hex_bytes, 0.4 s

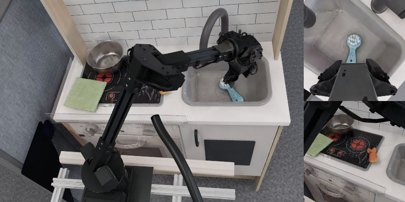R 112 669 491, -8 98 20, 86 -4 51, 46. Camera 764, -15 82 55, 98 18 0

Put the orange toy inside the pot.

84452D76280E75F88F123
